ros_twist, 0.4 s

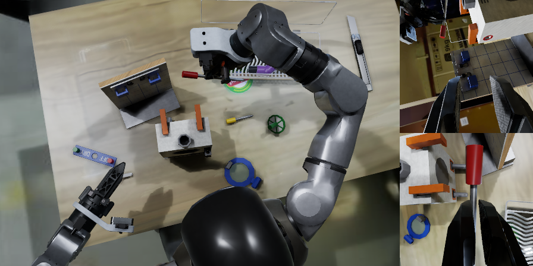R 309 -108 190, 5 56 -82, 90 -39 -21, 5. L 221 127 165, 49 -85 -18, 5 23 -97, 26. Camera 100 19 931, 15 -8 -99, -46 -89 0

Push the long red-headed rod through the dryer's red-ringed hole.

right_twist: {linear: {x: -0.008, y: 0.045, z: 0.020}, angular: {x: 0.16, y: 0.04, z: 0.01}}
right_gripper: {position: 0.000}
left_twist: {linear: {x: -0.007, y: -0.003, z: 0.003}, angular: {x: 0.07, y: -0.15, z: -0.02}}
left_gripper: {position: 0.026}
